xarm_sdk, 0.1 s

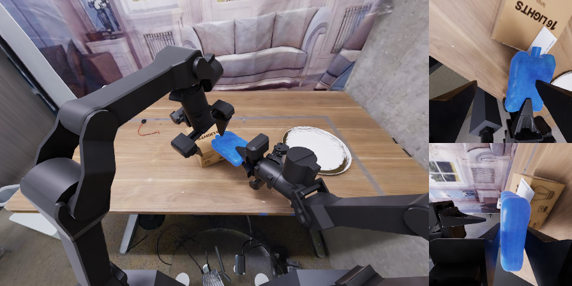R 341 -46 147, 76 63 -16, -5 -18 -98, 23. L 348 39 181, 9 -21 -97, 72 -67 21, 86. Camera 8 23 542, 69 1 -73, 0 -100 -1
right.set_servo_cartesian([340.7, -46.1, 147.3, -99.0, -6.1, -49.7])
right.set_gripper_position(223)
left.set_servo_cartesian([347.7, 39.3, 180.8, 168.1, 5.3, 46.0])
left.set_gripper_position(846)

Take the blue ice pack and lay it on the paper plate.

right.set_servo_cartesian([356.2, -111.9, 152.9, -101.8, -3.4, -58.9])
right.set_gripper_position(0)
left.set_gripper_position(850)
